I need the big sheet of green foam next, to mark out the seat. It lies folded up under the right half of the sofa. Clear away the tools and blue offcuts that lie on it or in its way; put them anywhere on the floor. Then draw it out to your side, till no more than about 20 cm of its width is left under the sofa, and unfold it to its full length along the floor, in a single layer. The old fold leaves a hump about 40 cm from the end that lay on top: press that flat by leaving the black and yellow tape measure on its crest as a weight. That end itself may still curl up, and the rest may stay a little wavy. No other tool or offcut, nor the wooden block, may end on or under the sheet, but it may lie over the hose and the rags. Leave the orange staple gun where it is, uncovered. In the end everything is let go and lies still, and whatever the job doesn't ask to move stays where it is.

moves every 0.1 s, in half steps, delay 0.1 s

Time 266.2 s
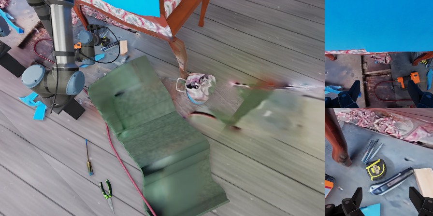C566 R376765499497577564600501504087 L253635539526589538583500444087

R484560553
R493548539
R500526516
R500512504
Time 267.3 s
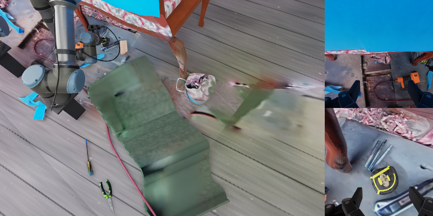C566 R372775510496576564600500506087 L253635539526589538583500444087

R501526518
R501526518
R501526518
R501526518
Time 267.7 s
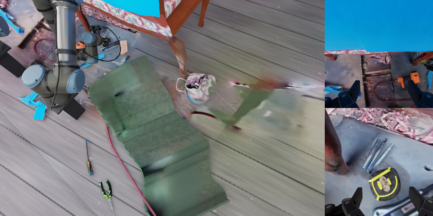C566 R372780513496576564600500506087 L253635539526589538583500444087

R501524518
R501524518
R500522516
R501514509498500501460
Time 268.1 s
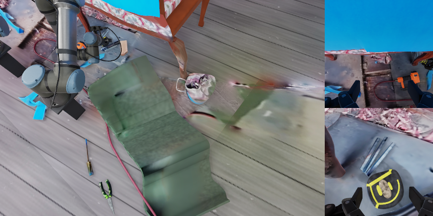C566 R372784516496576564600500506087 L253635539526589538583500444087

R500508504498500501460
R500502500500500500460
R501498502502500499460
R500498500500500500460
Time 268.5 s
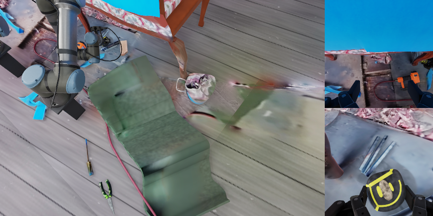C566 R372786517496577564600500506070 L253635539526589538583500444087

R499500498500500500460
hold
hold
hold
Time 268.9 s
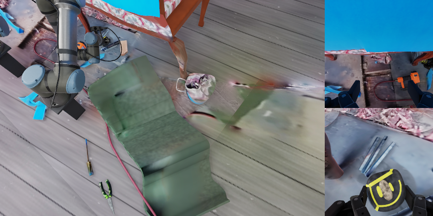C566 R372785517496576564600500506070 L253635539526589538583500444087

hold
R501478490
R501454478
R505422465
R508410458
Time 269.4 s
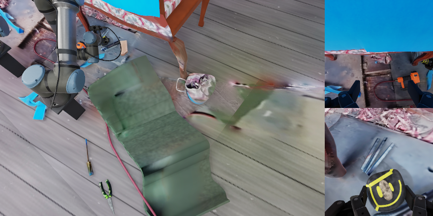C566 R372781514496577564600500506070 L253635539526589538583500444087

R533412442498508501490
R552422430495516503490
R587442410490528503490
R607454401488534503490
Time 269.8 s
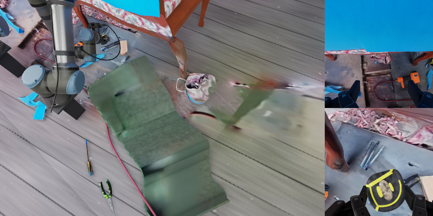C566 R379766503500578562600501500070 L253635539526589538583500444087

R622466392488538503490
R621466393488538503490
R619470390488538503490
R618470388486538504490
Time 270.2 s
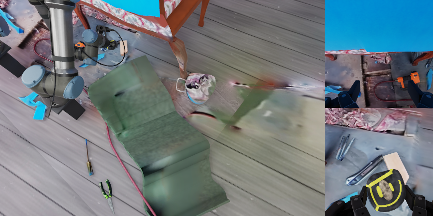C566 R400760483512583554597502477070 L253635539526589538583500444087

R615474383488538503490
R612476382488536503490
R607480378492538502490
R606480376497540502490
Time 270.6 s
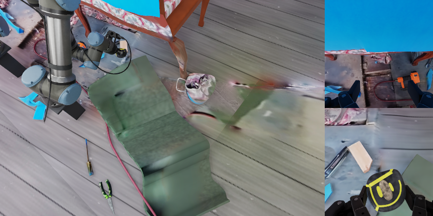C566 R420756462522588543589500454070 L253635539526589538583500444087

R600484370500542500490
R599486368500542500490
R596490366500542500490
R595492364500542500490
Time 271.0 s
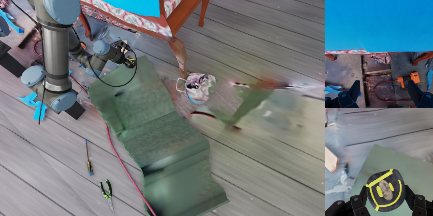C566 R438754438531589535574500433070 L253635539526589538583500444087

R592492364501542497490
R589492363501542497490
R586492360500542500490
R584494357500542500490
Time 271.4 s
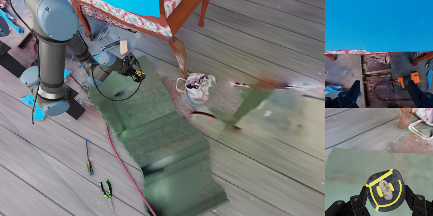C566 R455753413539588525554500416070 L253635539526589538583500444087

R581494356500542500490
R576494356501542497490
R573496351501536497490
R568498350500528493490
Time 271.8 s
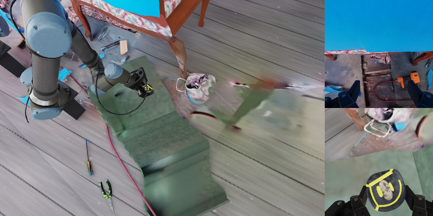C566 R469752386545588514530500405070 L253635539526589538583500444087

R564498347502524492490
R561498349501524490490
R557498347501524490490
R553500344499524491490
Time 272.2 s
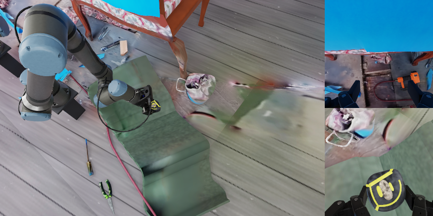C566 R480752359551586507514499401070 L253635539526589538583500444087

R549500342501524490490
R549498342501524490490
R548500343501524490490
R550500344499524491490
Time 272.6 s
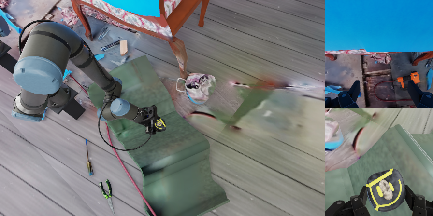C566 R489752330556583499498499400070 L253635539526589538583500444087

R553512363500522493490
R556520382499520491490
R562538420499514491490
R568546442498510489490
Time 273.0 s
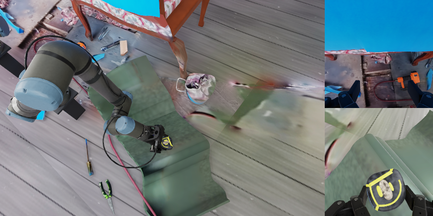C566 R499754306560580491485500401070 L253635539526589538583500444087

R558542469500504493490
R543532478499504494490
R520514491
R509506495
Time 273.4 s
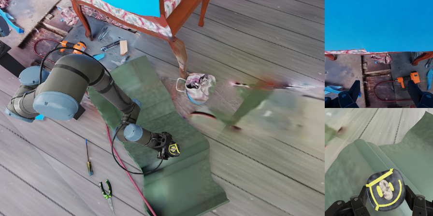C566 R508762300563577488482500402070 L253635539526589538583500444087

hold
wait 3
R499514498
R495530496
R495544496
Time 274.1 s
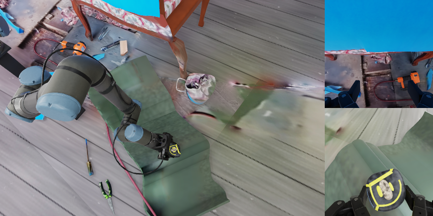C566 R509763300563577488481500402070 L253635539526589538583500444087

R495542496
R498540497
R496538498
R499540498
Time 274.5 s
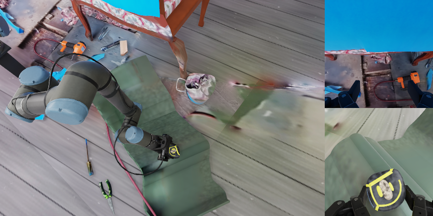C566 R508770300563576488481500402070 L253635539526589538583500444087

R497538499
R499538498
R497538499
R499538498
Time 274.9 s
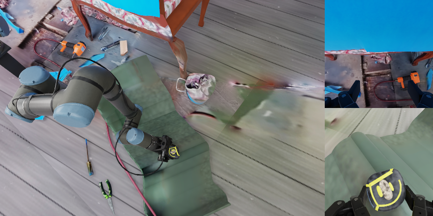C566 R508777300563576488481500402070 L253635539526589538583500444087

R497534499
R499522498501500502519
R499512498501500502519
R499504498501500502519
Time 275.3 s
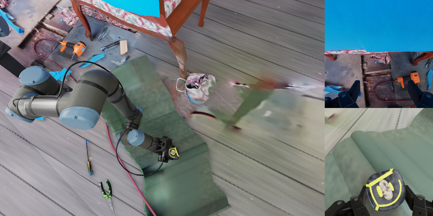C566 R508782300563577488481500402072 L253635539526589538583500444087

R499502498500500500513
R497502499
hold
R497504499
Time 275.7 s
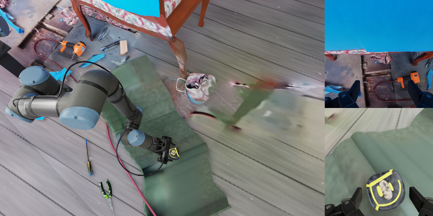C566 R508782300563577488481500402088 L253635539526589538583500444087

hold
hold
R485482502
R471464505
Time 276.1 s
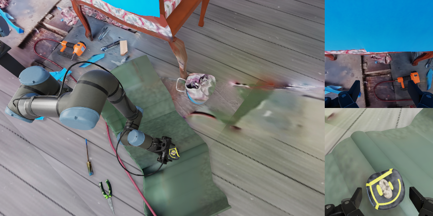C566 R508782300563577488481500402088 L253635539526589538583500444087

R451438507
R443426510
R428416507
R420416505
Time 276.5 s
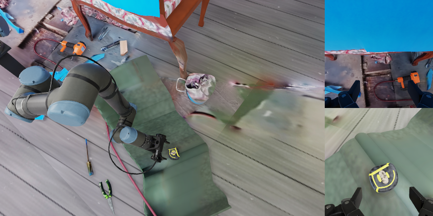C566 R498772301562577488481500402088 L253635539526589538583500444087

R406414501
R399416501
R408426500
R424436500
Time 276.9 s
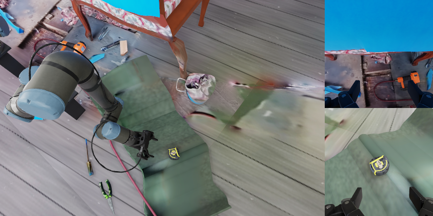C566 R481757302563577488481500402088 L253635539526589538583500444087

R449456500
R465468499
R486484499
R496490500
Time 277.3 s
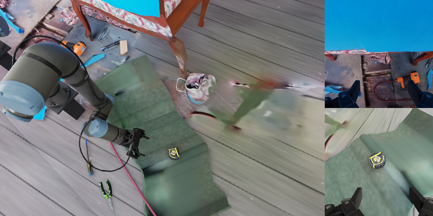C566 R472750302563577488481500402088 L253635539526589538583500444087

hold
hold
hold
hold
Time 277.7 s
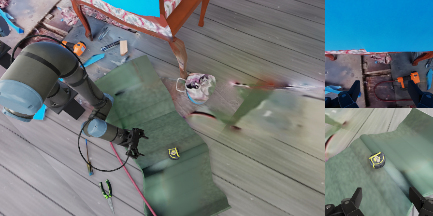C566 R471750301563577488481500402088 L253635539526589538583500444087

hold
hold
hold
hold
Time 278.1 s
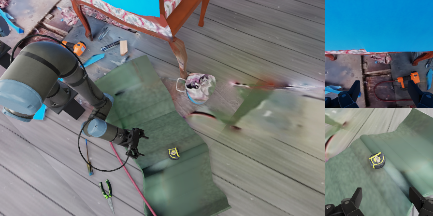C566 R471749302563577488481500402088 L253635539526589538583500444087

hold
hold
hold
hold
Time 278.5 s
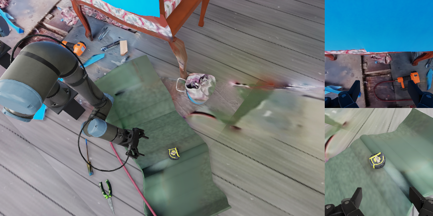C566 R471749302563577488481500402088 L253635539526589538583500444087

done
